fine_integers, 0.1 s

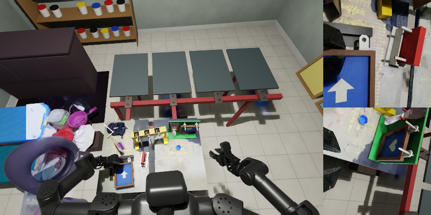R 313 -353 232, 55 17 -82, 29 -96 0, 29. L 287 319 56, 5 -50 -87, -99 -10 0, 12. Camera 66 -2 1351, 48 0 -88, -4 -100 -2
31342,-35313,23189,-28808,-4324,-9109,2932,28738,31914,5575,20325,-18336,5444,1199

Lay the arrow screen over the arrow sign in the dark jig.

31334,-35308,23173,-28802,-4331,-9107,2956,28754,31866,5313,20317,-18339,5469,0
